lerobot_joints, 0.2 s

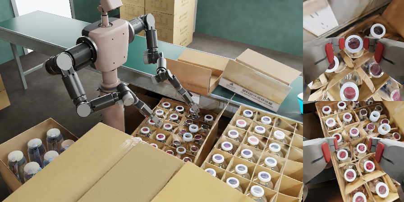R joints -60 85 -144 88 -140 69 -21, 370 -11 114, 15 55 -82, 96 -27 -1, 106. L joints -114 -112 147 -52 20 98 -118, 483 351 31, 27 47 -84, 85 -52 -2, 55. Camera 1226 -1293 1319, -47 68 -56, 83 56 0
{"right_j1.pos": -60.1, "right_j2.pos": 84.5, "right_j3.pos": -144.3, "right_j4.pos": 87.9, "right_j5.pos": -140.3, "right_j6.pos": 68.7, "right_j7.pos": -21.3, "right_grip.pos": 100, "left_j1.pos": -114.3, "left_j2.pos": -111.8, "left_j3.pos": 147.0, "left_j4.pos": -51.7, "left_j5.pos": 20.2, "left_j6.pos": 98.3, "left_j7.pos": -117.5, "left_grip.pos": 52}

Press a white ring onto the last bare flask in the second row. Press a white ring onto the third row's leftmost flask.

{"right_j1.pos": -60.1, "right_j2.pos": 84.5, "right_j3.pos": -144.3, "right_j4.pos": 87.9, "right_j5.pos": -140.3, "right_j6.pos": 68.7, "right_j7.pos": -21.3, "right_grip.pos": 100, "left_j1.pos": -114.0, "left_j2.pos": -113.2, "left_j3.pos": 147.8, "left_j4.pos": -53.4, "left_j5.pos": 20.7, "left_j6.pos": 101.3, "left_j7.pos": -117.7, "left_grip.pos": 51}
